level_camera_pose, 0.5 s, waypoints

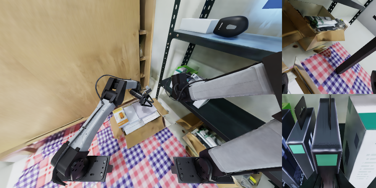R 332 345 363, 82 32 49, 50 3 -86, 15. L 82 505 386, 85 28 -45, -25 -54 -80, 98. Camera 863, 0 72 70, 100 0 0
R583586341582532549550503414015 L521626346585528455475446420098

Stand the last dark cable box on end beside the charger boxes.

R586589340582532547550498413000 L520626347585529455475447419098
